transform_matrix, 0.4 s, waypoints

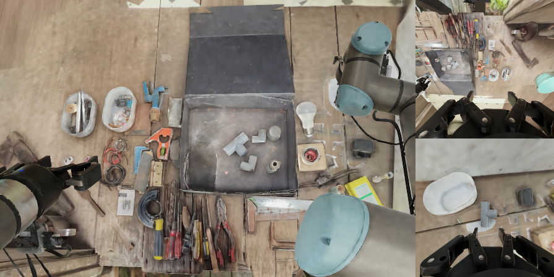R 668 -309 62, 0 -7 -100, -98 21 -1, 57. L 380 307 438, 50 1 -86, -1 100 0, 87. Camera 276 -3 1029, 24 9 -97, 3 -100 -9
right matrix: -0.212 -0.977 -0.004 0.668 -0.975 0.212 -0.069 -0.309 0.068 -0.011 -0.998 0.062; gripper: 0.057
left matrix: -0.864 -0.008 0.503 0.380 -0.004 1.000 0.008 0.307 -0.503 0.005 -0.864 0.438; gripper: 0.087

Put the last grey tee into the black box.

right matrix: -0.212 -0.977 -0.004 0.675 -0.975 0.212 -0.069 -0.322 0.068 -0.010 -0.998 0.054; gripper: 0.058
